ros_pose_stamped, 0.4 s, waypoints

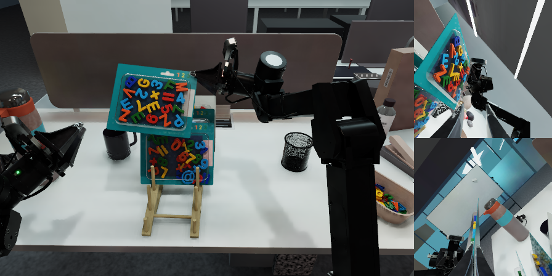R 461 -23 326, 11 98 16, 70 4 -71, 2. L 265 202 286, 72 -60 35, -52 -14 84, 22. Camera -212 -47 581, 84 -1 -55, -1 -100 0
right_pose: {position: {x: 0.4613, y: -0.0229, z: 0.3260}, orientation: {x: -0.613, y: -0.207, z: -0.324, w: 0.690}}
right_gripper: {position: 0.0023}
left_pose: {position: {x: 0.2650, y: 0.2022, z: 0.2860}, orientation: {x: 0.559, y: 0.120, z: 0.507, w: 0.645}}
left_gripper: {position: 0.0217}

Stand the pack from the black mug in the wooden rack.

right_pose: {position: {x: 0.4137, y: -0.0573, z: 0.3017}, orientation: {x: -0.593, y: -0.318, z: -0.406, w: 0.619}}
right_gripper: {position: 0.0000}
left_pose: {position: {x: 0.2661, y: 0.2023, z: 0.2828}, orientation: {x: 0.563, y: 0.126, z: 0.501, w: 0.645}}
left_gripper: {position: 0.0220}
